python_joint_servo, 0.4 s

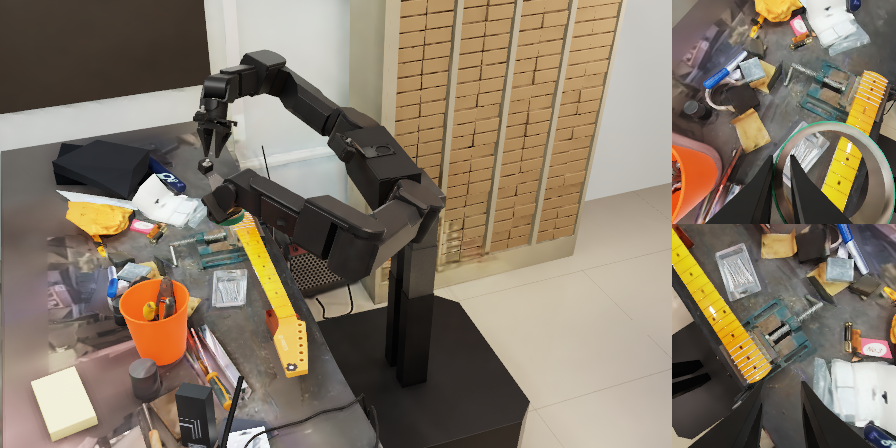R joints -116 60 90 -110 -112 3 76, 504 -202 259, 27 42 -87, 83 -56 -2, 27. L joints 118 -45 -101 104 112 -3 -53, 558 89 260, 32 -59 -75, -88 -48 1, 13. Torso joints 180. Base. Camera 768 1610 1267, -26 -78 -56, -95 32 0
right.servo_j([-2.020, 1.055, 1.577, -1.912, -1.952, 0.058, 1.334])
right.gripper.move(0.027)
left.servo_j([2.059, -0.789, -1.754, 1.812, 1.952, -0.061, -0.925])
left.gripper.move(0.013)
torso.move(0.180)
base.move(0.000, 0.000, 0.000)

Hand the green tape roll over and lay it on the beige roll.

right.servo_j([-2.109, 1.105, 1.661, -1.919, -1.940, 0.018, 1.362])
right.gripper.move(0.028)
left.servo_j([2.099, -0.922, -1.730, 1.926, 1.960, 0.119, -0.992])
left.gripper.move(0.000)
